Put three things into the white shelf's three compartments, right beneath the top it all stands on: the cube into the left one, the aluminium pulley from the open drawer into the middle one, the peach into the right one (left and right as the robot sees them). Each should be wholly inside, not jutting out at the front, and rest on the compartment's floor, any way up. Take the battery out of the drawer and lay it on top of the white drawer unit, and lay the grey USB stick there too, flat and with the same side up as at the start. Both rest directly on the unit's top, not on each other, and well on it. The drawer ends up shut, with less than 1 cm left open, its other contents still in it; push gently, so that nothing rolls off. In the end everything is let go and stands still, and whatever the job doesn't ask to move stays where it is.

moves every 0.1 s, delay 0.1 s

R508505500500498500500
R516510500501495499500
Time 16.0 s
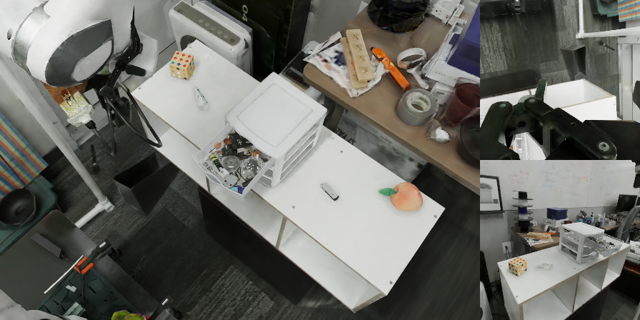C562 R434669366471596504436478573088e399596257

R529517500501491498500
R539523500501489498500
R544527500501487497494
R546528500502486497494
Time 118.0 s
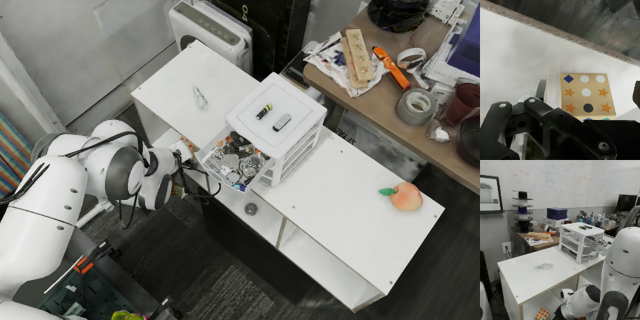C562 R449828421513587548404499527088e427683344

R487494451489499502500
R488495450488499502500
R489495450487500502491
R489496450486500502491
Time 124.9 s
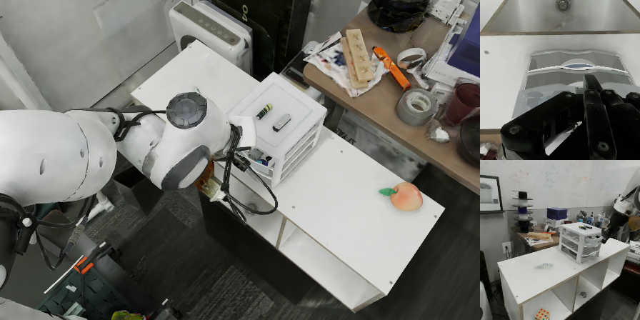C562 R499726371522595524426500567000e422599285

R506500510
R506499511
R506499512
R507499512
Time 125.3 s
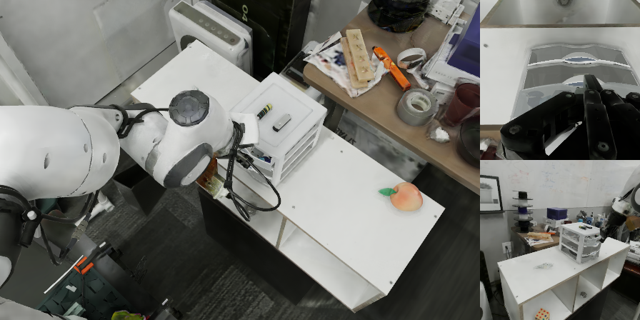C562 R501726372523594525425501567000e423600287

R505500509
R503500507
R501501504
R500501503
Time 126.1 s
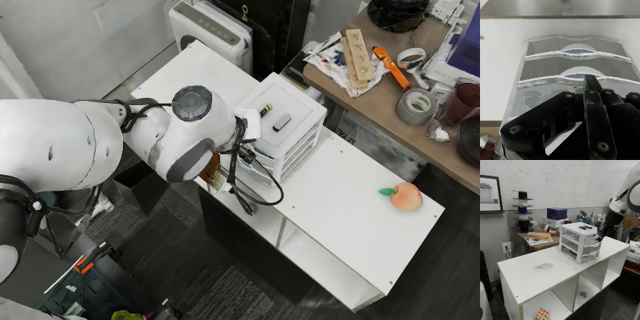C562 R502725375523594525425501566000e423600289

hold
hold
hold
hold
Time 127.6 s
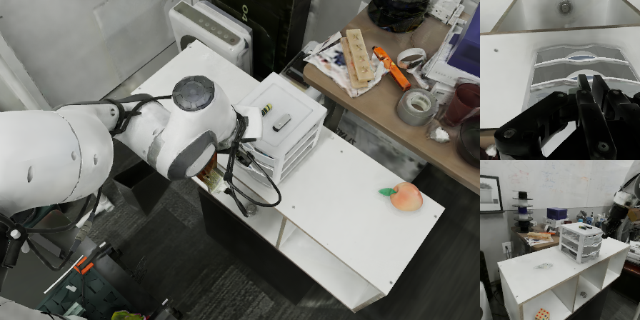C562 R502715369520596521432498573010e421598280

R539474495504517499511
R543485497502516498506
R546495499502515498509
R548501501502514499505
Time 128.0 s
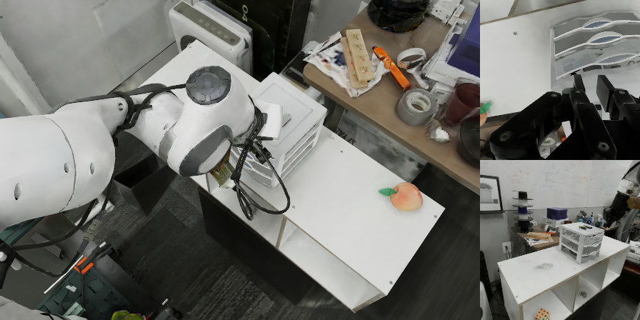C562 R514707368525594522443496582021e422598279

R550506502502515499511
R552508503503516499506
R553510503503516498510
R553511502504517498505
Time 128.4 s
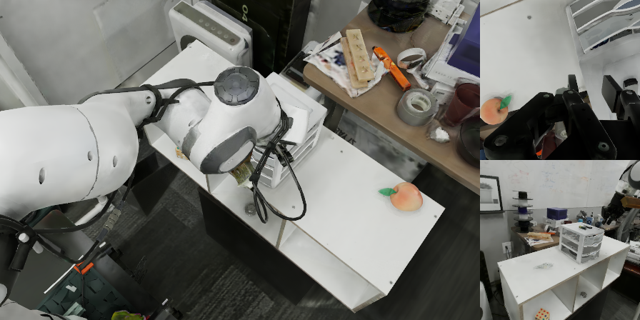C562 R528708367528594521454494588034e426600286

R553513501504516497509
R553514500504516497505
R553515499504515497508
R553515498504515497505
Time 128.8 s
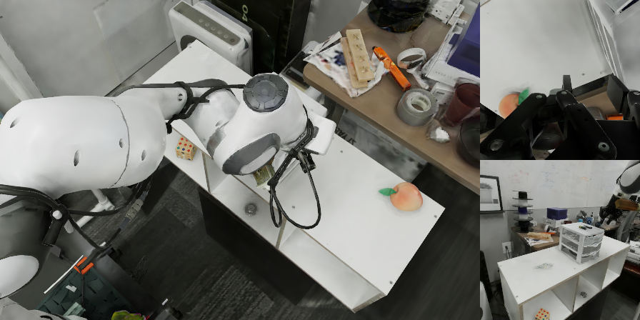C562 R542711366532593521466491594044e432605293

R553516498504514497508
R552517498504513497505
R551518498504513497507
R551518498504513497500
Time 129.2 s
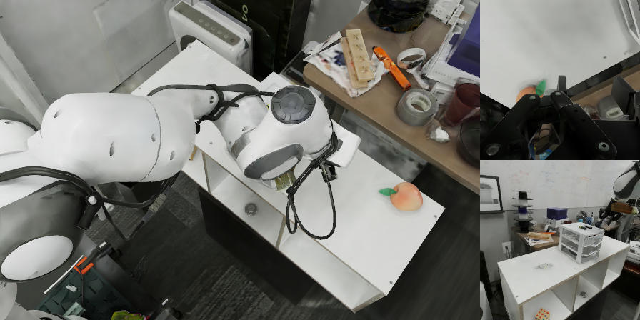C562 R556716363535592519477488597053e439611299

R551518498504513497508
R551518498504514497505
R551518498504514497509
R551518498505514497505
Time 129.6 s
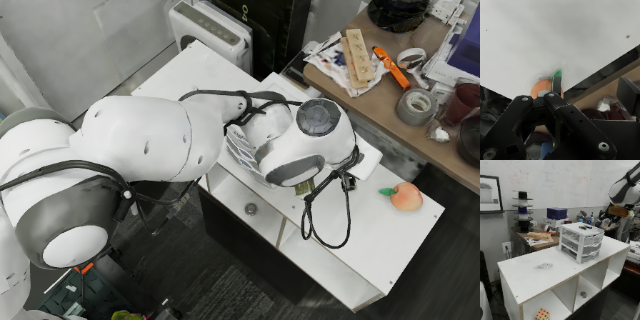C562 R569722360538591518488486598061e447618304

R551518498505514496510
R552518498505515496505
R552517498504515496509
R552517499504515496505
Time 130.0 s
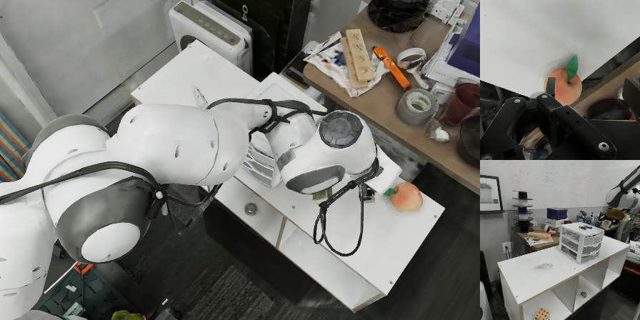C562 R581726357541590516499483599072e454626307

R551516499504514497509
R547515499504513497505
R539512500503510498500
R533509501503509498504
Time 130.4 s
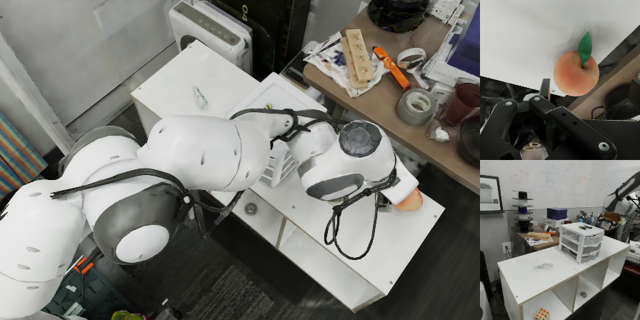C562 R595732355545588514511479597081e462637309

R527506502502508498505
R523504502502507498500
R519503502502506499500
R517502501501506499500
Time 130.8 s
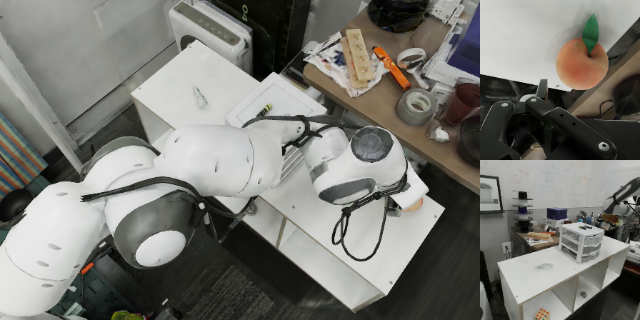C562 R601735355547587513516477596086e466643310

R514501501501505499500
R513501500501505499500
R513501500500505499500
R513501500500505499500
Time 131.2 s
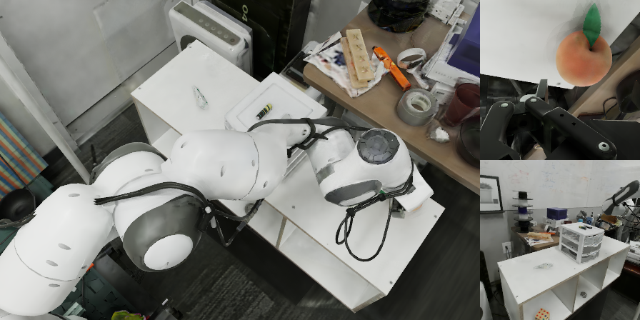C562 R604736354547587513519476595086e468647309

R510500500500504499500
R507499501500504498500
R505498501500503499500
R504497501500503499500
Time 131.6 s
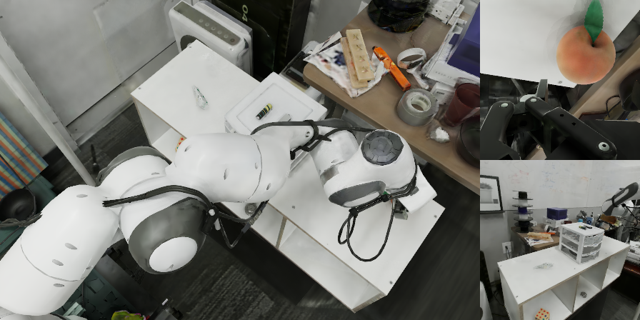C562 R606737354547587513520475595086e469649309

R503496501500503499500
R503497500
R501498500
hold
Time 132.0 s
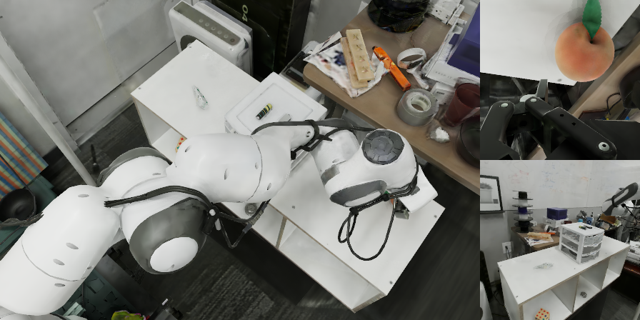C562 R607736354548587512522474594086e469650310

hold
hold
hold
hold
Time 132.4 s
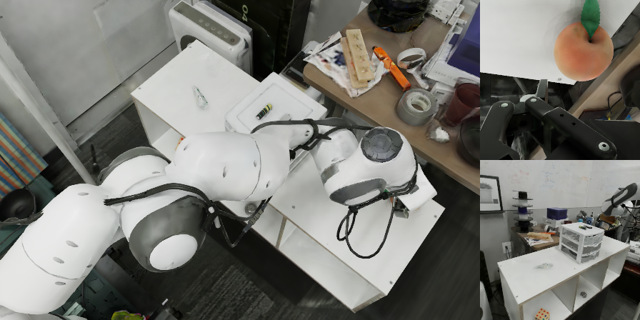C562 R607736354548587512522475594086e469650310

hold
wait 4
R502508502
R503517504
R506524506
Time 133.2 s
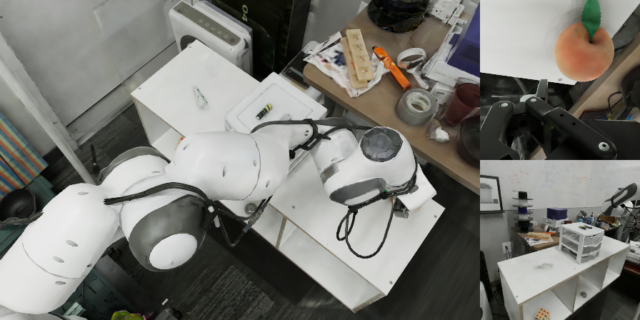C562 R607738354548587511522476594086e469651311

R509528509
R512526509
R514523508
R515520507
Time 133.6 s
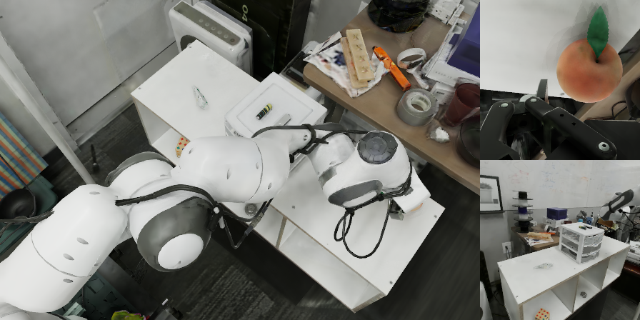C562 R607746356548587510523477595086e470657311

R515517506
R512511505
R511509506
R510508506
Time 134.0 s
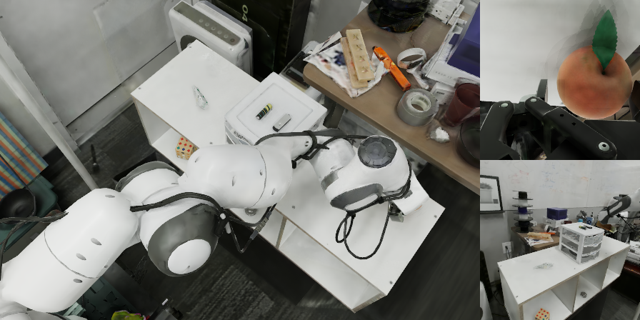C562 R610751357548587510523477595086e472664311

R510508506
R509507504
R509508504
R509508503
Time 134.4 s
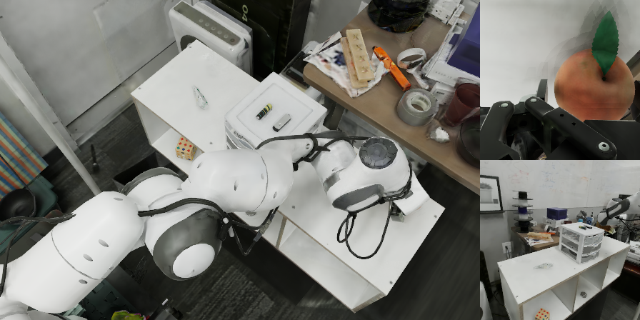C562 R611753357548587510523477595086e473667310

R509508504
R508505503
R506503502
R505501502
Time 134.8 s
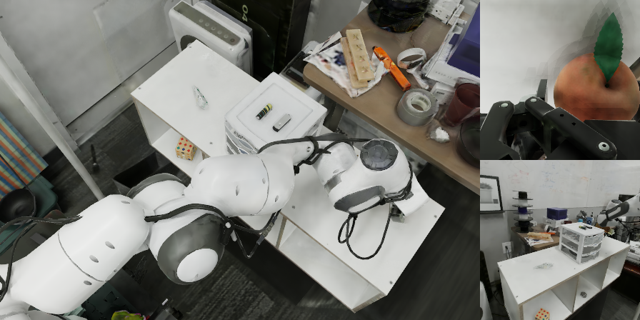C562 R612755358548587510522477595086e474671309

R504499502
R504498502
R504499501
R503500500
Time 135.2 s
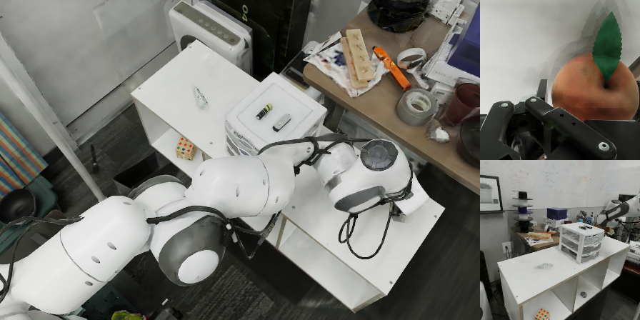C562 R612755358548587511522476594086e475672309

R503500499500499500460
R501501500500499500460
R500500501500499500460
R499501502500500500460
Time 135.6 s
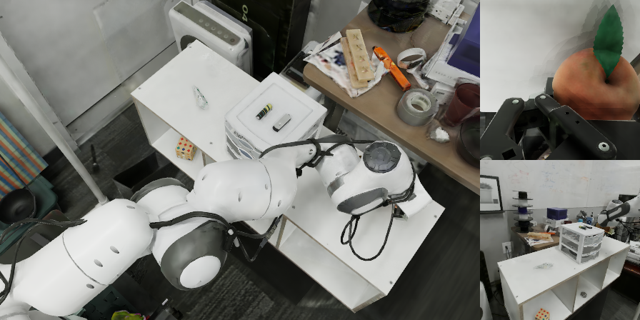C562 R613755358548587511522475594071e475673308

R498501501500500500460
R499501501500500500460
R499501500500500500460
R499501500
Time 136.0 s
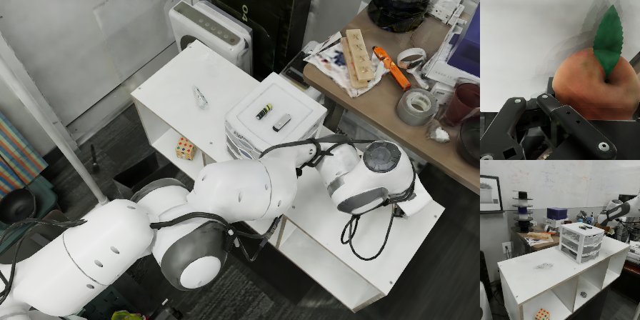C562 R613755358548587512522475594071e475673308

R499501500
R499501500
R499501500
R499501500
R499501500
hold
hold
R499501500
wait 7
R496494494499499500490
R493488488
R487475477497498502490
R482462467496498503490
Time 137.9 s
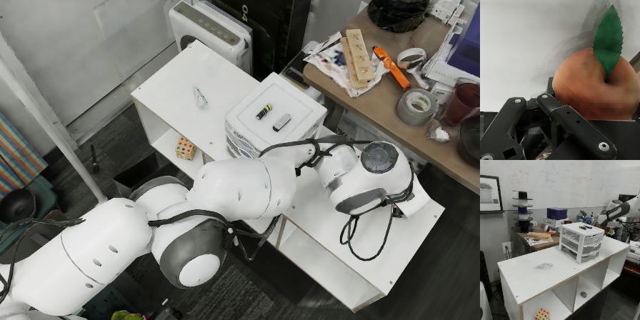C562 R613755357549586511521476595071e474668308

R475455463496497503490
R468453463496497503490
R458462466496497504490
R450471470496497504490
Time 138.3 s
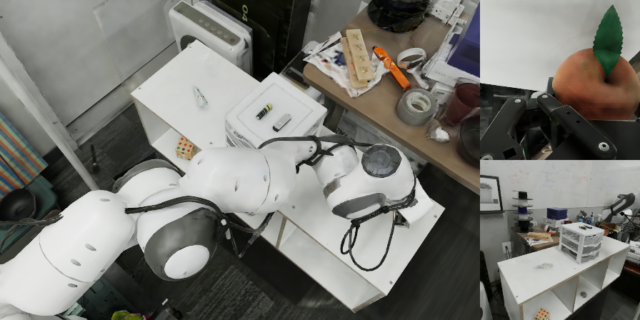C562 R608746348547588509520479596071e471654309

R446479472496497503490
R445483473496497502490
R445484472496497502490
R447484472496497502490
